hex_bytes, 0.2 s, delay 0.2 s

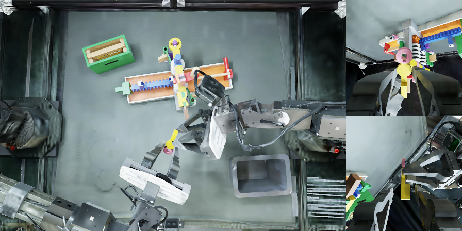R 11 492 -14, -84 51 -18, -29 -70 -65, 36. L -12 514 -41, 28 71 65, -92 1 39, 22. Camera 717, 0 100 7, 100 0 0

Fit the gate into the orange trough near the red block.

7F680282C800800800732800800800800800800FFF
